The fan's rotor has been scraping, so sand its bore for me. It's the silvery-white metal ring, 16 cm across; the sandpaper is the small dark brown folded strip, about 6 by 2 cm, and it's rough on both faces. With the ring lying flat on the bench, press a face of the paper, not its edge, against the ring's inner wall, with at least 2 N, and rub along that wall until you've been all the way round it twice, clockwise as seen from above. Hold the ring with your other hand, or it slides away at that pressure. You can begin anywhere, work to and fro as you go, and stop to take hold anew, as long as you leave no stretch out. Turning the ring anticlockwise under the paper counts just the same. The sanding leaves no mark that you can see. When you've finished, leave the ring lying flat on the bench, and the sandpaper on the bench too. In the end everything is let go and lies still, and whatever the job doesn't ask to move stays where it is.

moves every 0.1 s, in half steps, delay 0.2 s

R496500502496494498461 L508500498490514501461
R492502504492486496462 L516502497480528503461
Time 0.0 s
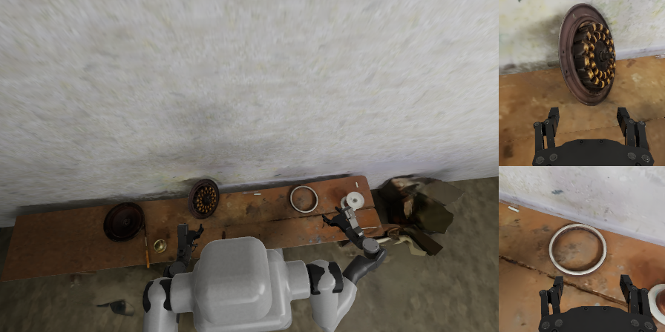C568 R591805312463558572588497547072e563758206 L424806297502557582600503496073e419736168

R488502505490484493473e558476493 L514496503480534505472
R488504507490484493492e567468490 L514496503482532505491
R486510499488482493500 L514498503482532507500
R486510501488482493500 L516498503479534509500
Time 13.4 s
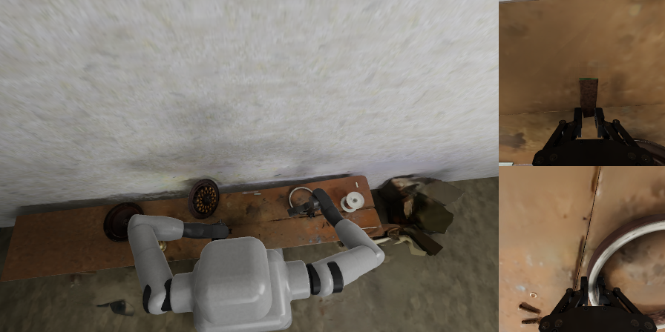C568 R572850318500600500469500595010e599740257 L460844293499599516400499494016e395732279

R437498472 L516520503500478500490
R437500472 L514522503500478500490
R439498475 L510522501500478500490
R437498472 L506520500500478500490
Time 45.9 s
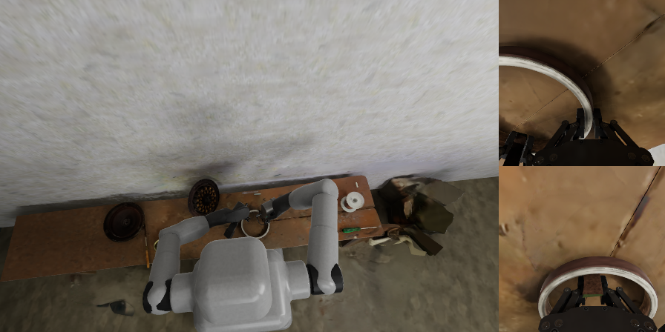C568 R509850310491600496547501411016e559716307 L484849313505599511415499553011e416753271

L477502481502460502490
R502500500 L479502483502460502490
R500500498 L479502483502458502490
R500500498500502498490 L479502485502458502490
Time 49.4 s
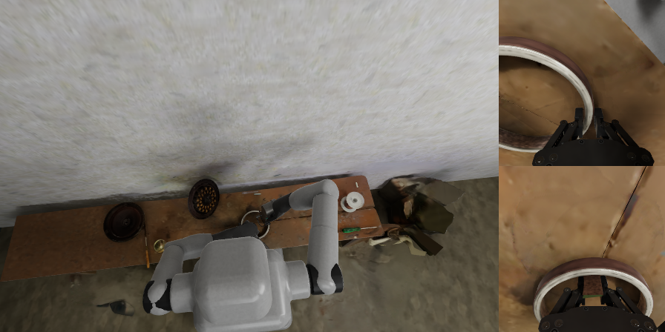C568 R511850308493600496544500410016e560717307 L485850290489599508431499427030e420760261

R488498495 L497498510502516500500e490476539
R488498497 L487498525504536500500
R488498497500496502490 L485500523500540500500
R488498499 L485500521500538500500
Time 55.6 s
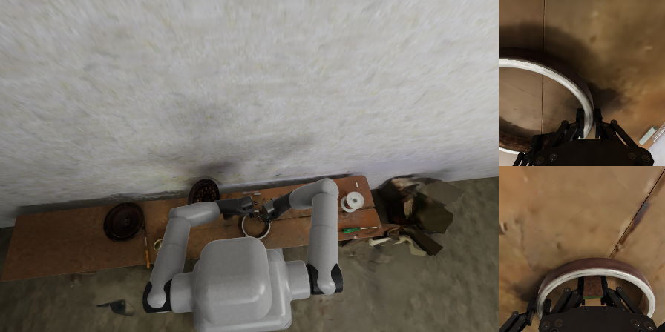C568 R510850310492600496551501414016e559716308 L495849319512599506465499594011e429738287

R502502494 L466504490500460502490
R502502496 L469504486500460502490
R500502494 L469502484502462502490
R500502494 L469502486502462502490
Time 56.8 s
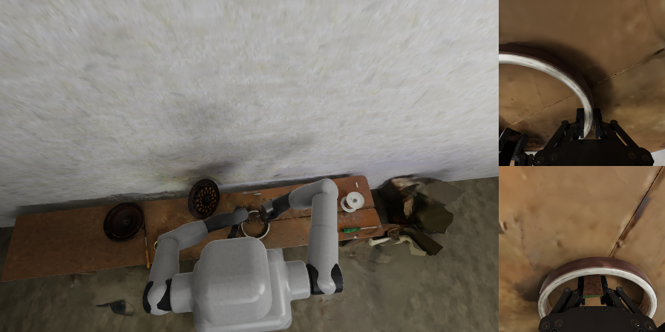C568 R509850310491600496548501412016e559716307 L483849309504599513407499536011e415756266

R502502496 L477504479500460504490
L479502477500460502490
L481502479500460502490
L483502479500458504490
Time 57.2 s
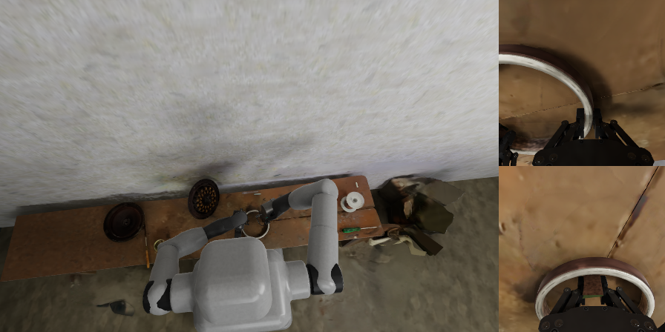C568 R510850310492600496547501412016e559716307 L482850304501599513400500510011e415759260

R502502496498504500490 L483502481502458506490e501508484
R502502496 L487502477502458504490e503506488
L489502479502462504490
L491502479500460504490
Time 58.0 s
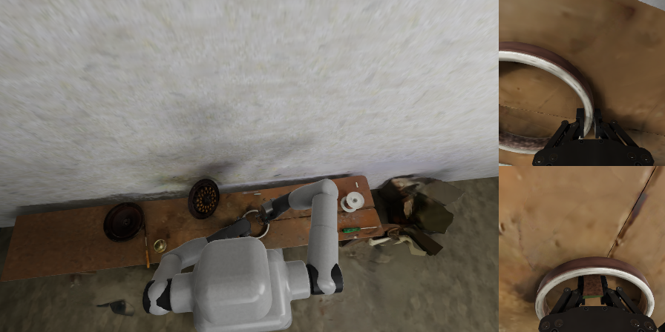C568 R509850309492600496546500411016e559717307 L483850295495599512410500457011e418764252

L490502497502480506490
R500500500500502500490 L492502492500474504490
L494500492500476504490
L490502497500486504490
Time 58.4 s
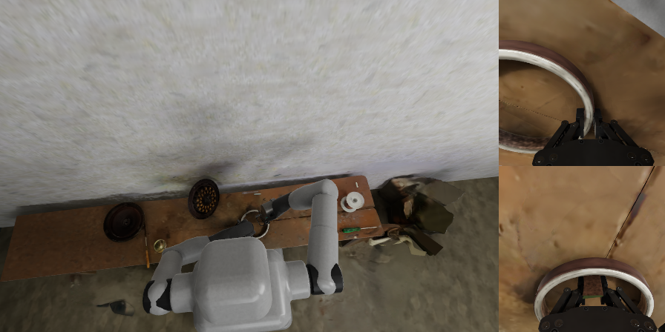C568 R509850309492600496545500411016e559717307 L484850292492599510421500439011e418762256

L492502502500486504490
L492502498500482504490e505492518
L494502496500480504490e505490522
R500500500500502500490 L492502500502482506490
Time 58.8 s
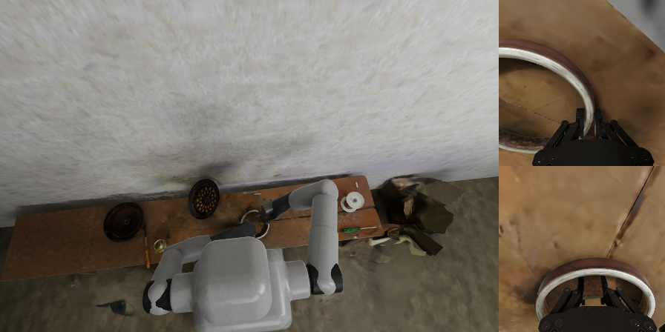C568 R510850309492600496545500411016e559717307 L485850291491599509426500432012e419762257

L492502500502484506490
L490502501500490504490
L488502501500494504490e497494512
L486502501e495492512
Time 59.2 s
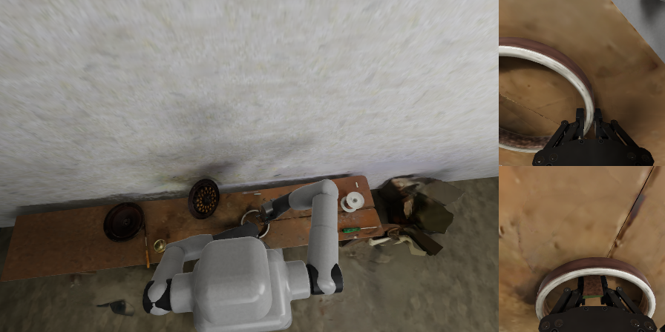C568 R510850310492600496544500410016e559717307 L487850290490599509433500425012e421761260

L486502503
L486502503
L486502503
L486502503
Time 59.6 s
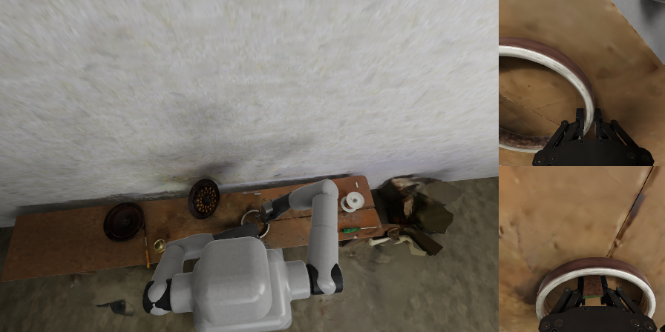C568 R510850309492600496544500410016e559717307 L487850290489599509434500425012e421760261

L486502503
R496500496 L486502503500498502523
R494500494500496500490 L488504503500498500523
R494498496 L488504501500498500519
R490498495500494502490 L500500500500498500505e495484526
R488496497500494502490 L496500506500516498500e488474539
R488496497 L487498521502536500500
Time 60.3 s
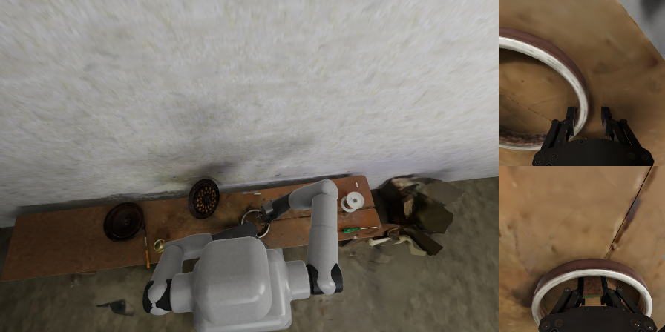C568 R511851309493600496545500411016e559717307 L485850290489599508436499423034e419759262

R486496499 L485498523500540500500
R486496499500496504490 L489498521500540498500
R488496499500494504490 L491500522500540498500e484464541
R494498500 L491500520500540500500e487462545
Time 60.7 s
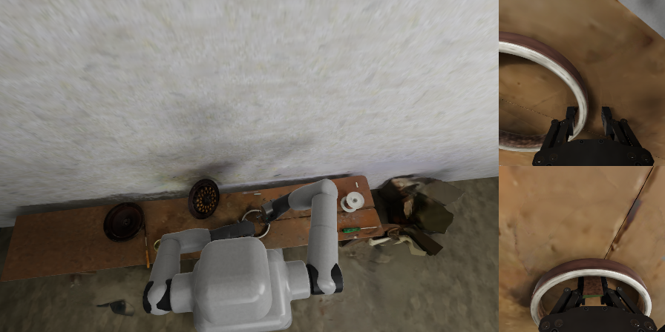C568 R510850309493600496547500412016e558717307 L482850294492599511417499444034e416754268

R496500500500496500490 L492498528502540500500
R496500500500494500490 L495500526500540500500
R498500502500494500490 L495500524498538500500
R500500504500494500490 L494500528500538500500
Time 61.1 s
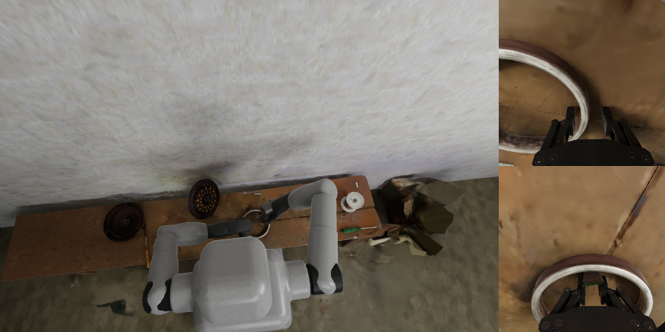C568 R509850309492600496550500413016e558716307 L482850298495599513404499471034e414749275

R500500504500494500490 L496500528500538498500e498464534
L497500526500538498500e500464534
R500500502500496500490 L498500528500540500500
R500500502500494500490 L505500526500540500500
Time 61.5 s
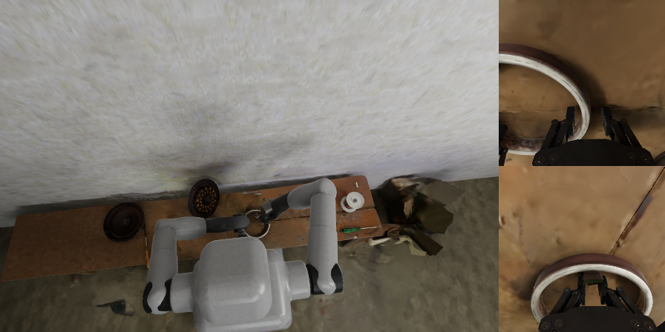C568 R509850309493600496552500414016e557716308 L481850303499599514400500499034e414744280

L507500526500538500500
L507500524498538498500
L509500525498538498500
L509498525500538500500
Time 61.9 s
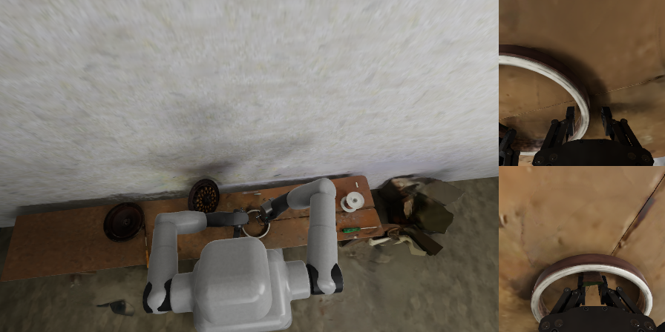C568 R509850309493600495554500416016e557716308 L482850309504599513404500529034e416739284

L513498521498540500500
L515500521498540500500
L515500521500538500500e519488511
L517500519498538498500e520490509
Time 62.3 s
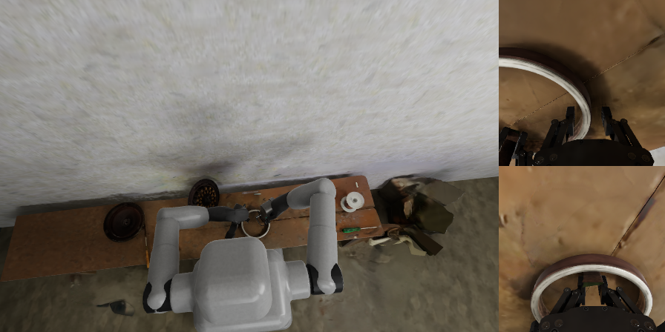C568 R509850309493600495554500416016e557716308 L484850314507599512417499555034e420735288

L521500513496536498500
L521498515498538500500
L521500513498540500500
L519500513498538500500
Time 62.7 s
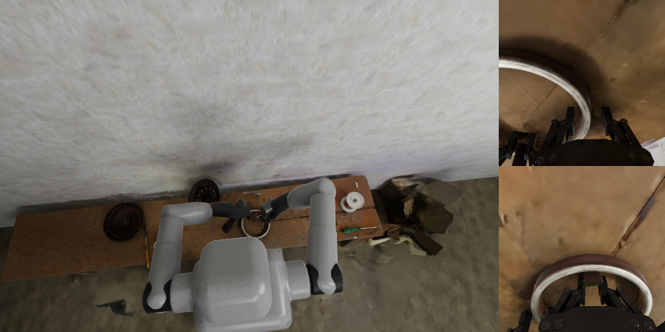C568 R509850309493600495554500416016e557716308 L489850317510599509436499577034e425732290

L519500511498538500500e528490506
L522498509498538500500e528494504
L526500503496536498488
L528500502498538498488
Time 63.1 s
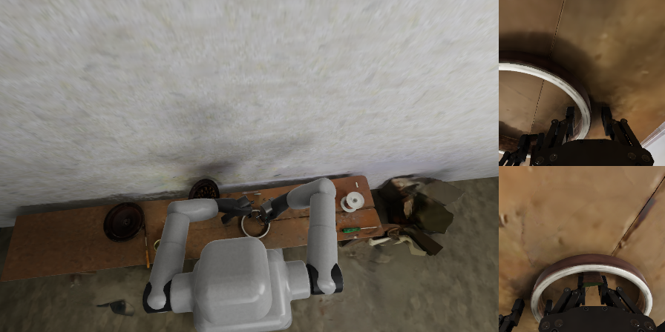C568 R509850309493600495554500416016e557716308 L492850321512599506461499592034e432729292

L514498505500522500492
L512498501498520500500e508508494
L514500499496524500500e506514492
L518502493494520498500
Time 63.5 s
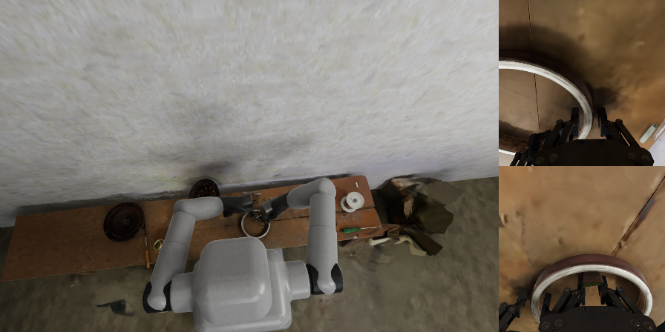C568 R509850309493600495554500416016e557716308 L496850322512599505483497598023e437728293

L512500493496512498500
L504500492498504498477
L500500494498500500477e494504498
L500500492496500500488
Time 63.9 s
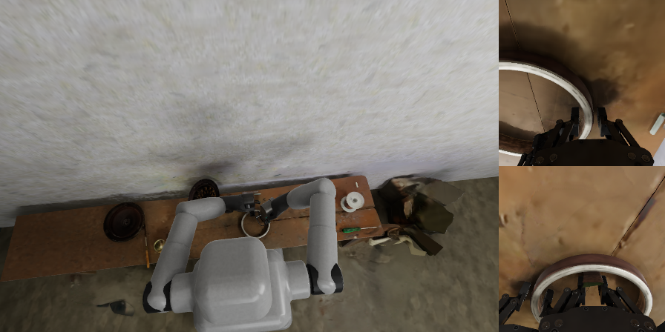C568 R509850309493600495554500416016e557716308 L499850322513599503492498600013e439730292

L498500494496498498490
L498500494496498498490
L500500496498500500490
R502500502
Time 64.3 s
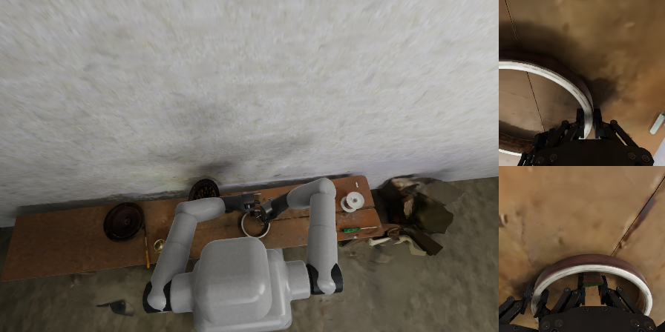C568 R509850309493600495554500416016e557716308 L499850322514599502491499600011e438730292

R506500504
R510500507
R512500507 L500500498498500502490
R512500507 Le496514492
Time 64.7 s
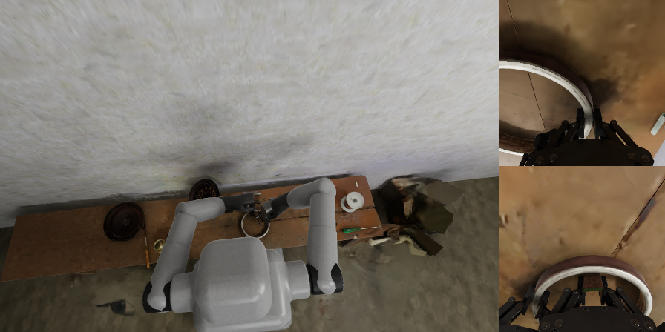C568 R510850310493600495554500416016e557716308 L499850321514599502491500600011e438731291

R510502505 Le492518492
R508502504 L498502496
R506502504
R506502504
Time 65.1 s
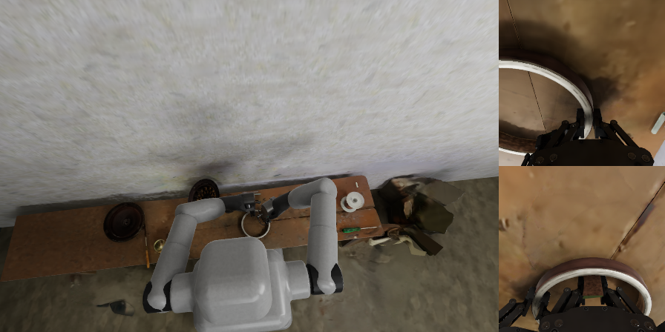C568 R510850310492600495555500416016e557715308 L499850321513599501491500600011e438732291

R506502506
R506502506
R506502504
R506502504
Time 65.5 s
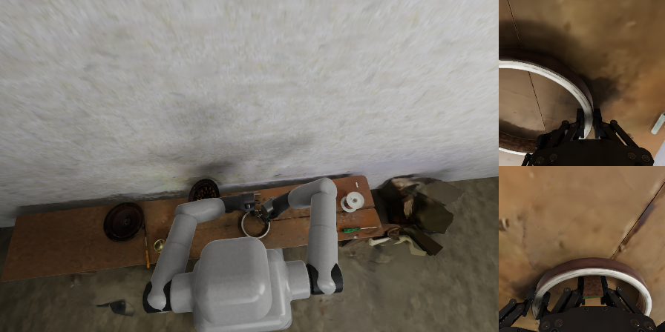C568 R510850310492600495555500416016e557715308 L499850322513599501492500600011e437732291

R506500504
R506500504 L486500497502484502490
R506502504 L476500497504468502490
R506502502500502498490 L470500494502462500490
R504502500500504498490 L466502496502460500490
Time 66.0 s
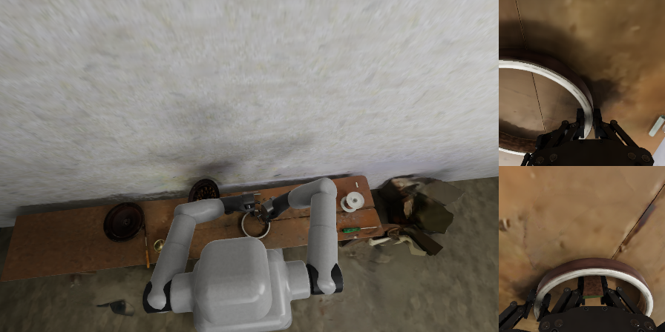C568 R510850310492600495554500416016e557715308 L497850321512599504481499598011e434734290

R504502498 L464502494500460502490
R504502496 L466502490500460502490
R504502498500504500490 L469502488500460500490
R504502496 L469504486500460500490
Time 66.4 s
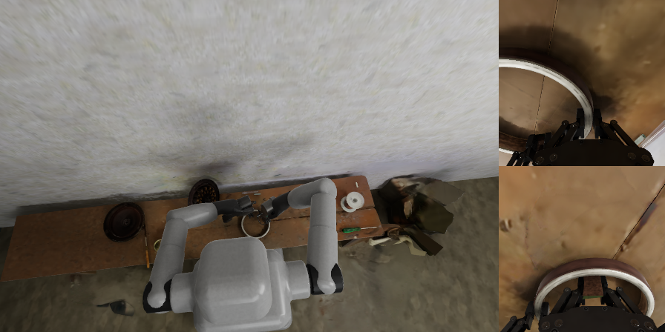C568 R510850311492600496553501415016e557716308 L492849320511599508454498589011e426740285

R504502494 L469504486500460502490
R506502494498504498490 L469502484500460502490
R504502496 L471502484500460502490
L471504484500460500490e476520471
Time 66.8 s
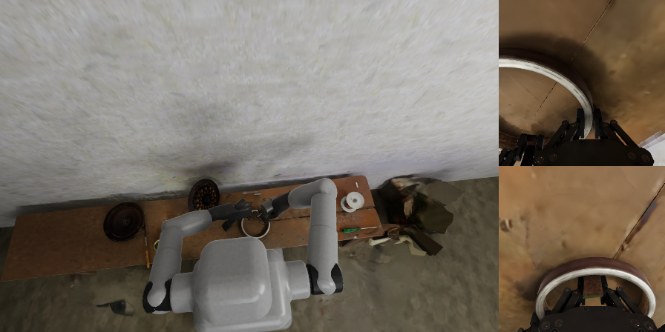C568 R510850310492600495552500415016e558716308 L488849316508599510431498573011e420747278

R502500500500504500490 L473504484502460500490e477516475
R500500498 L471500486504462504490
L473502484502460502490
L475504483502460502490
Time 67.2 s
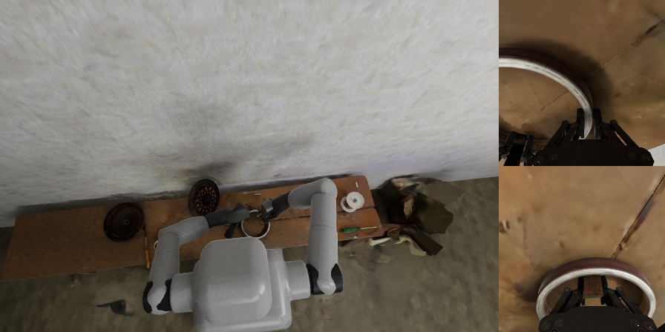C568 R510850310492600495551500414016e558716308 L484849312505599512414498551011e416752271

R502502498500504500490 L477502483502460502491
L479502481502460502490
R498500498 L479502483502458502490
R498500498500504498490 L479502485502458502490
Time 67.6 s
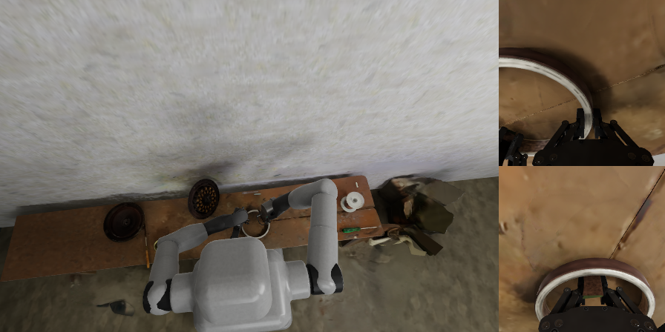C568 R510850310492600496549500413016e558716308 L482850307502599513403499525011e415757264

L479502483502460502490
L481502481502460504490
L485502481500458504490e501510482
R498500498500502500490 L487502483502458502490e503506486
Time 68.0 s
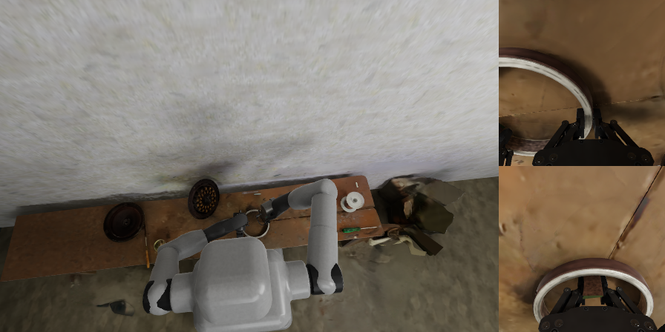C568 R509850310492600496548500412016e558717307 L481850302499599513400499498011e415760258

L487502485504460504490
R498500498500504500490 L489502483502460504490
L493502484502458504490
L493502486502458504490
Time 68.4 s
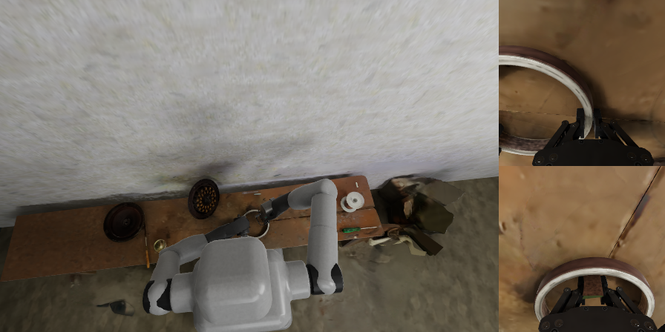C568 R509850310492600496547500412016e558717307 L482850297496599512405499470011e416762255

R498500500500502502490 L497502482500460502490e501492520
L495500488502460504490
L488500499504478506490
R500500500500502500490 L490502499502480504490
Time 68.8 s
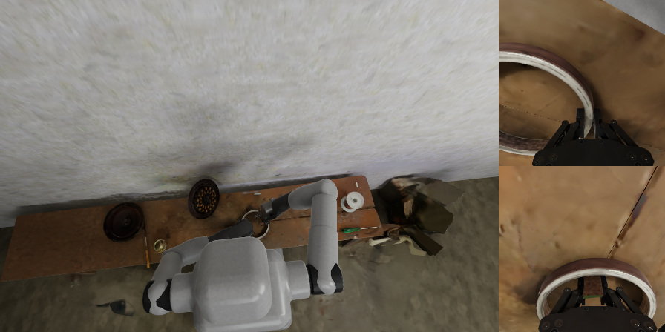C568 R509850310492600496546500411016e559717307 L484850292493599510417500444011e418763255

L494502498502474504490
L494502498502472504490e507492518
L488502505502484504490
R502500500500504500490 L485502509502488504490
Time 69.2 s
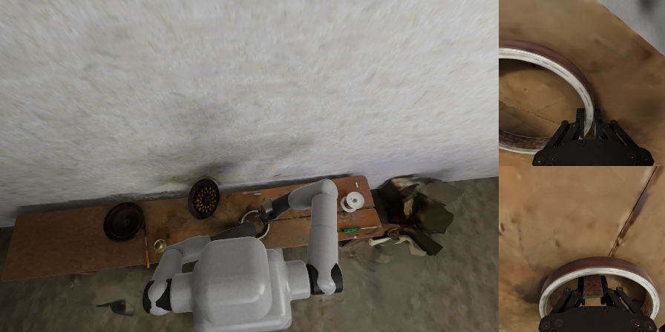C568 R509850309492600496545500411016e559717307 L486849290491599508426499432011e419762257

L490502505502484504490
L494502502502480504490e507492518
L494504498500480504490e507490522
L492502504502484504490
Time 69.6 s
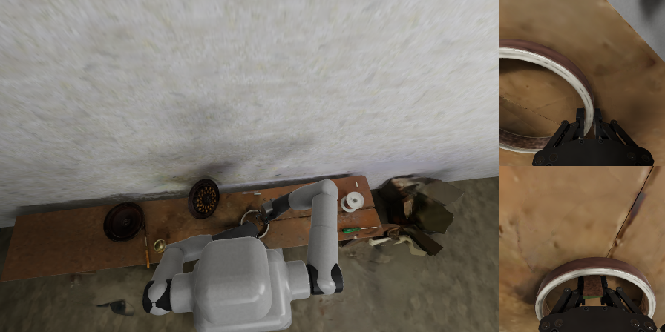C568 R509850309492600496544500410016e559717307 L487849289490599508433499425011e420761259

L490502505502490504490
L490502505502494504490
L488504505
L488504507
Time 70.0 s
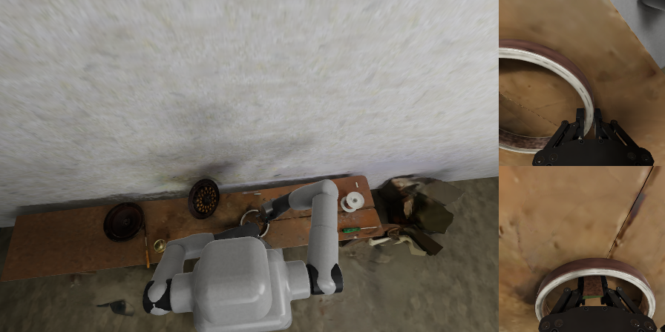C568 R509850309492600496544500410016e559717307 L487849289489599507438499422011e422760261

L488504507e496496506
L488504507
L488502507
L488502507
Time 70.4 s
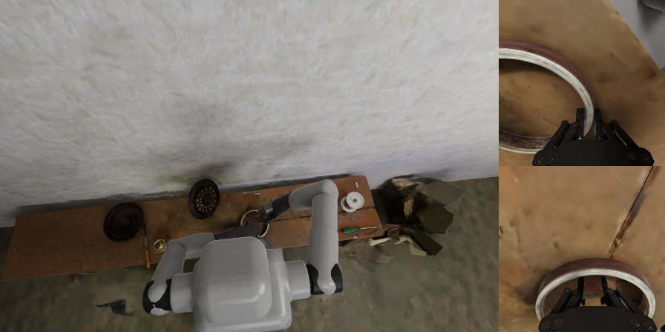C568 R509850309492600496544500410016e559717307 L487849289489599507438499422011e422760262

L488502507
R496500496 L488502507502498500524
R494500494500496500490 L488504507502498500524
R494500494 L490504505500498500519
R490498495 Le497484526
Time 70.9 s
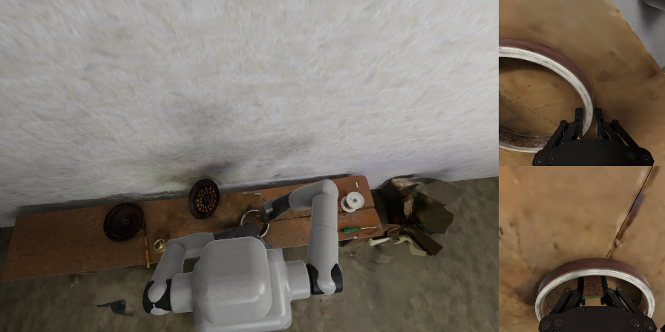C568 R510850309493600496544500410016e559717307 L485850289488599508438499421030e421759263

R490498495500496502490 L495498510500516498500e488474539
R490498495 L485496525504534500500
R490498497 L483500521502538500500
R494498502500496502490 L485502517500538500500
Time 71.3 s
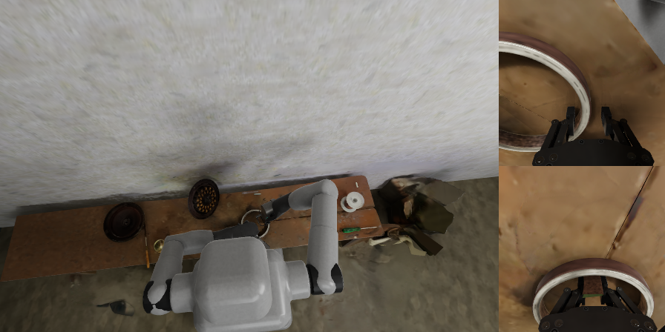C568 R510850309493600496545500411016e559717307 L484850291489599509430499428033e419756267

R496498502 L487500517500538498500e482464541
R500498502500496500490 L489498519498538498500e483460545
R498500502500494500490 L489498525500540500500
L491500524500538500500
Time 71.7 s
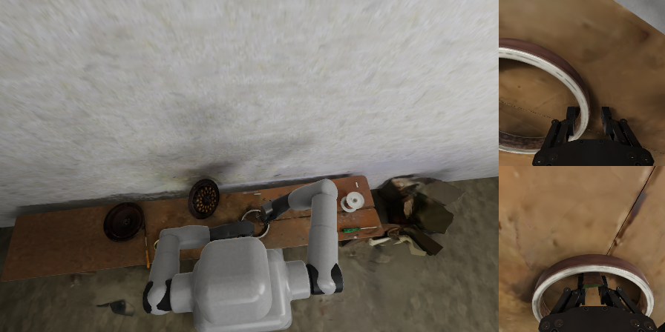C568 R509850309492600496547500412016e558717307 L482850294493599512413499451033e416752272

R500500502500496500490 L491502522500538500500
R500500502500494500490 L491502524500538500500
R500500502500494500490 L493500526498538500500e498464534
L493500526498536500500e500462534
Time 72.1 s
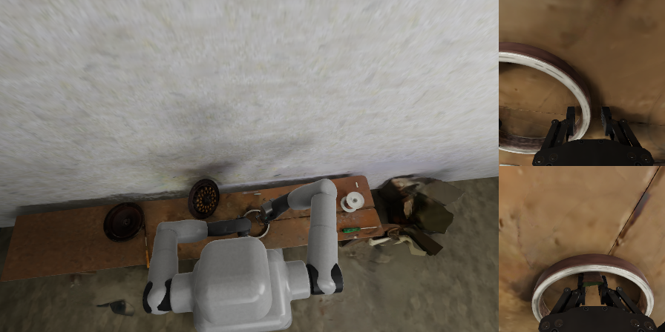C568 R509850309492600496550500413016e558717307 L482850299496599514402499478033e414746278

R500500500500496500490 L496500530500538500500
R500500502500494500490 L499500526500538498500
L503500524498536498500
L503500524498536500500
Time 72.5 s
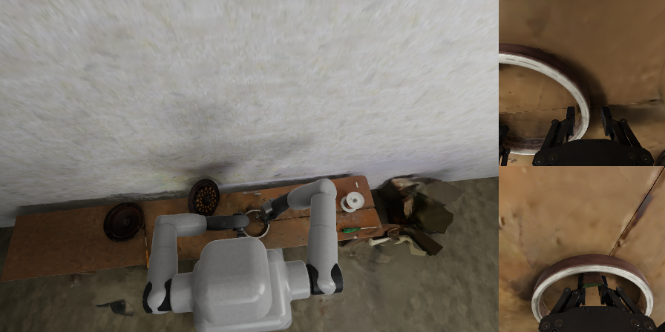C568 R509850309492600495552500414016e557716308 L481850305500599514400499506033e415741283

L505500524498538500500
L507500522498538500500
L509500523498536500500
L511500523498536498500
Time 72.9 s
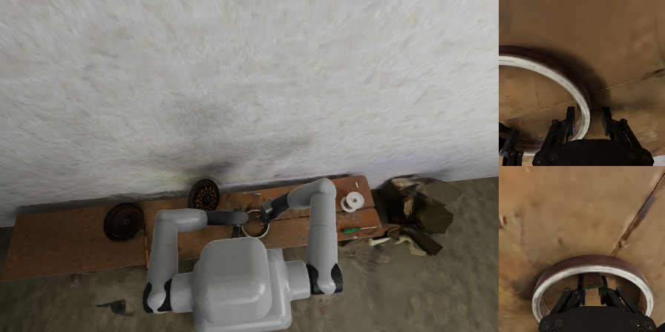C568 R509850309492600495552500415016e557716308 L482850310504599513406499534033e417736286

L511500521498536498500
L511500519498536500500e516490509
L515500517498538500500e518492507
L519500515498536498500
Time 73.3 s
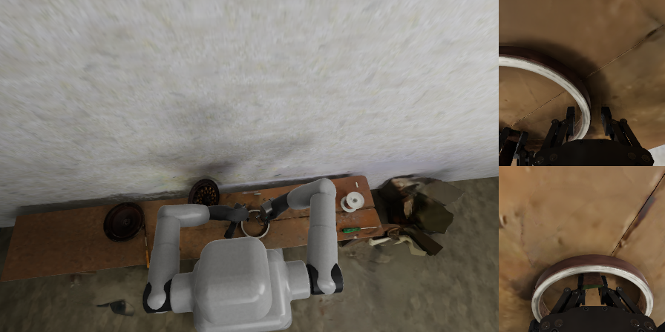C568 R509850309492600495553500415016e557716308 L484850315507599512420498559033e421733289

L519498513498536498500
L517498515496536500500
L517500513496536500500
L519500513498536500500e528492506
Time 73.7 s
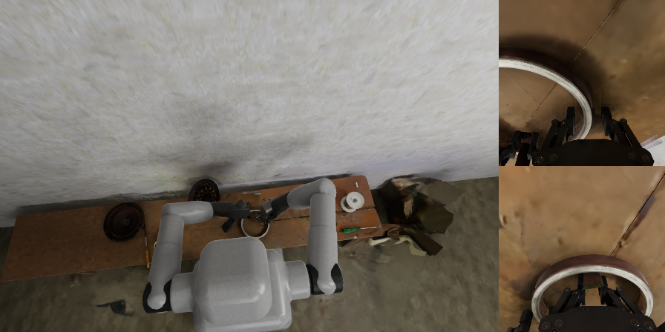C568 R509850309492600495553500415016e557716308 L489850318511599509439500579033e426731291

L518500509498536500500e526498501
L524500503496534500500
L524500501496536500489
L524498507498538500489
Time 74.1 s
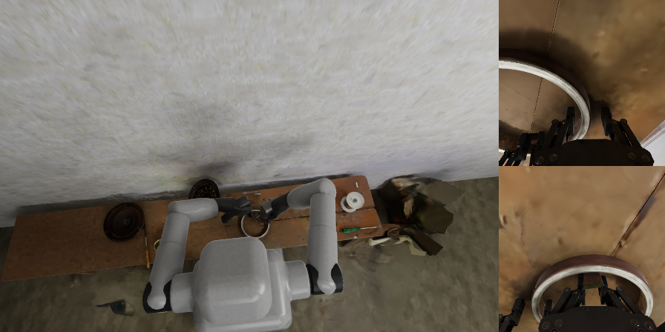C568 R509850309492600495553500415016e557716308 L493850320513599506463499593033e432729292

L520498505498534500492e522504497
L518498503498528500500e512512493
L516500493494520498500
L510500493496510498500
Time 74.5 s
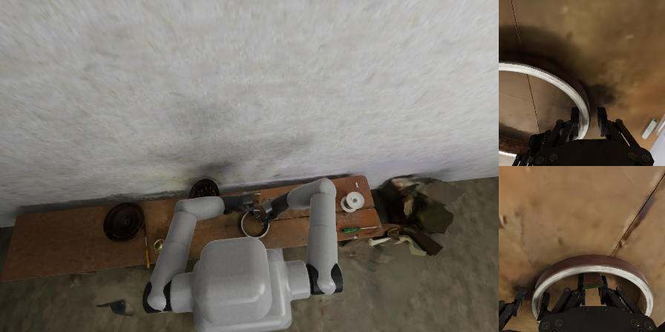C568 R509850309492600495553500415016e557716308 L497850322513599503488498599023e439728293

L502500494498502500478
L498500494496498500478e492506498
L498500492496498500488e492506498
L496500492496496500491
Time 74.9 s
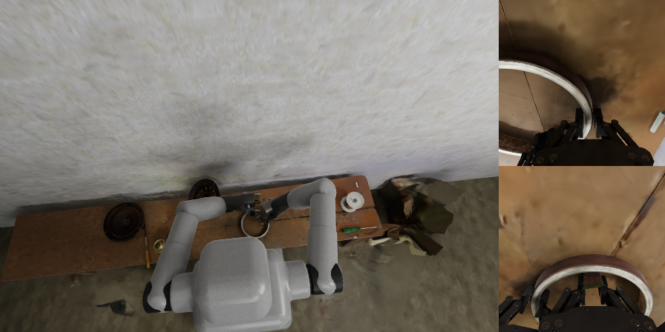C568 R509850309492600495553500415016e557716308 L499850322513599503494498600011e440729292

L498500494496498500490
L498500496498500500490
R502500502
R506500504
